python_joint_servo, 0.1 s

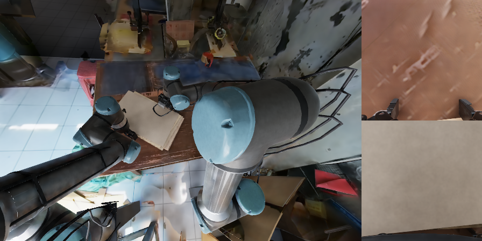R joints 97 -65 111 -136 -89 51, 529 -103 5, -1 1 -100, 70 72 0, 87. L joints 52 -79 134 -145 -90 6, 403 157 2, 1 -1 -100, 68 73 0, 88. Camera 81 -1 757, 43 -19 -89, -21 -97 10
right.servo_j([1.687, -1.132, 1.943, -2.373, -1.559, 0.886])
right.gripper.move(0.087)
left.servo_j([0.916, -1.383, 2.340, -2.535, -1.573, 0.099])
left.gripper.move(0.088)

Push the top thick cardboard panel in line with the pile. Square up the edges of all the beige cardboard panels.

right.servo_j([1.698, -1.098, 1.886, -2.341, -1.556, 0.886])
right.gripper.move(0.088)
left.servo_j([0.879, -1.386, 2.344, -2.542, -1.573, 0.062])
